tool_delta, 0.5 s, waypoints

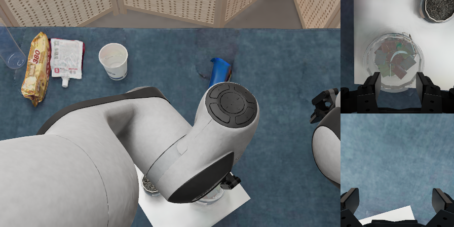R 300 690 236, 0 100 0, 27 0 -96, 85. L 80 766 202, 0 100 1, -62 0 79, 43. Camera 896, 0 92 39, 100 0 0

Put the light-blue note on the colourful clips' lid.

R500500500500500500501 L534565451500501501542
